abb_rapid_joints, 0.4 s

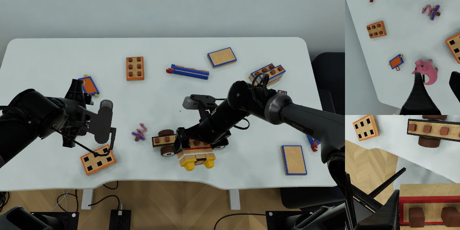R joints 30 101 -54 40 51 -12, 205 -53 170, -24 44 -87, 20 -85 -49, 95. L joints -29 70 -46 15 46 60, 260 206 266, 42 -8 -91, -89 15 -42, 42. Camera -3 6 854, 40 -1 -92, 0 -100 1
T_ROB_R: MoveAbsJ [30.1,101.2,-53.8,40.1,50.7,-12.2], vmax, fine, tool0;
T_ROB_R: g_MoveTo 95.3;
T_ROB_L: MoveAbsJ [-29.2,70.4,-45.9,15.3,46.3,60.4], vmax, fine, tool0;
T_ROB_L: g_MoveTo 42.0;

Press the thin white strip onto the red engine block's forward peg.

T_ROB_R: MoveAbsJ [29.8,103.1,-55.2,30.5,48.1,-25.3], vmax, fine, tool0;
T_ROB_R: g_MoveTo 54.3;
T_ROB_L: MoveAbsJ [-17.9,72.5,-41.6,11.7,43.3,54.6], vmax, fine, tool0;
T_ROB_L: g_MoveTo 41.7;
